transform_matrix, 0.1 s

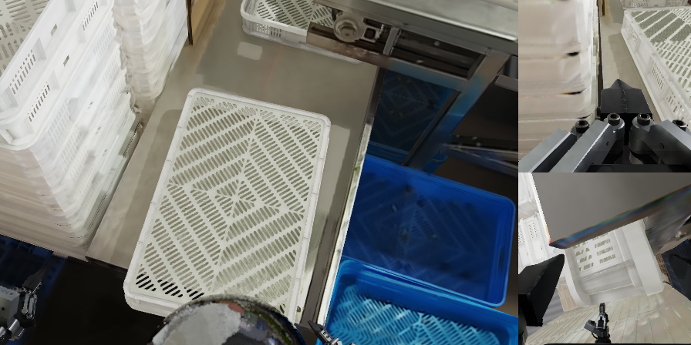R 232 -185 30, 78 62 2, -23 31 -92, 86. L 334 359 216, 88 -36 -31, -38 -93 0, 0. Camera 1 4 1324, 44 -7 -89, -4 -100 6
right matrix: 0.580 -0.228 0.782 0.232 -0.717 0.312 0.623 -0.185 -0.386 -0.922 0.017 0.030; gripper: 0.086
left matrix: 0.290 -0.380 0.878 0.334 -0.118 -0.925 -0.361 0.359 0.950 0.001 -0.313 0.216; gripper: 0.000

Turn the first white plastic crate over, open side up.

right matrix: 0.581 -0.231 0.780 0.233 -0.706 0.333 0.625 -0.184 -0.404 -0.914 0.030 0.027; gripper: 0.088
left matrix: 0.289 -0.380 0.879 0.334 -0.118 -0.925 -0.361 0.359 0.950 0.000 -0.312 0.216
